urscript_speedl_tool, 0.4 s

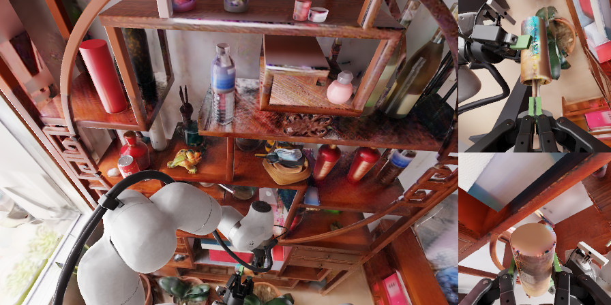R 96 1117 344, 39 -39 84, -77 -63 6, 50. L 148 1025 329, 7 96 -27, 55 19 82, 5. Camera 1099, 1 72 70, 100 -2 0

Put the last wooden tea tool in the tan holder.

speedl(in_tool([0.000, 0.000, 0.000, 0.00, 0.00, 0.00]), a=5) # right
rq_move(226) # right
speedl(in_tool([0.000, 0.000, 0.000, 0.00, 0.00, 0.00]), a=5) # left
rq_move(254) # left
